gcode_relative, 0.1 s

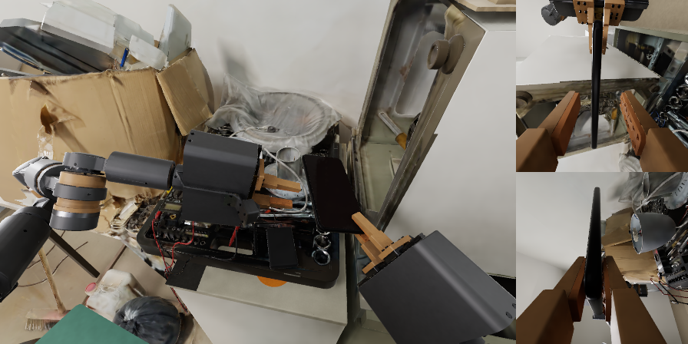R 378 -7 210, 61 77 17, -5 25 -97, 8. L 377 97 234, 36 -89 -28, -11 26 -96, 29. Base. Head 24 44. Camera 141 23 506, 66 34 -67, 39 -92 -7

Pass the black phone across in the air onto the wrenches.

T1 G91 G1 X0.0 Y0.0 Z0.0 A0.0 B0.0 C0.0 S0.0
T2 G91 G1 X-1.3 Y-0.4 Z-2.3 A0.0 B0.0 C0.0 S28.2
